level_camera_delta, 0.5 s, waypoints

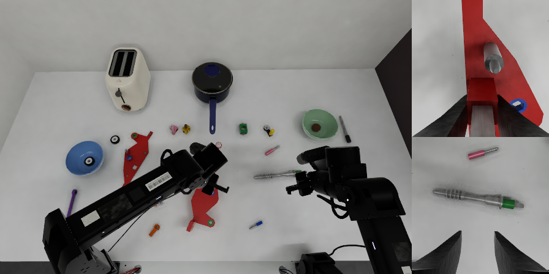R 272 646 188, -10 91 41, 97 0 24, 30. L -16 708 196, 13 97 19, 90 -3 -42, 22. Camera 805, -1 90 44, 100 1 0

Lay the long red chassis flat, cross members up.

R499500501500500501499 L490548497474450510478
